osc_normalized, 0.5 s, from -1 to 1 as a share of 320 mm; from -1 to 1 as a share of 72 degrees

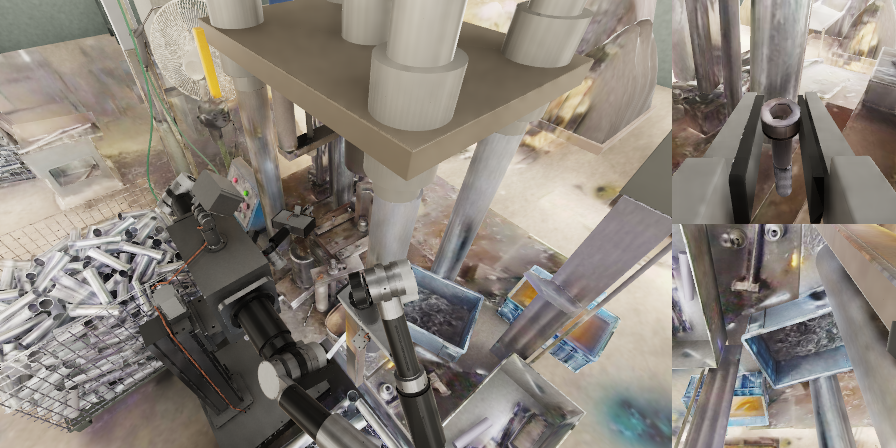R 179 -488 547, 29 1 -96, -1 100 1, 82. L 424 177 286, 89 43 -16, 45 -89 10, 12. Camera -87 -676 1238, 42 54 -73, 79 -61 0

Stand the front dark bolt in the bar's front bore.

[0.000, 0.000, 0.000, 0.000, 0.000, 0.000, -0.99, -0.019, -0.192, 0.025, 0.016, 0.176, -0.126, 1.00]
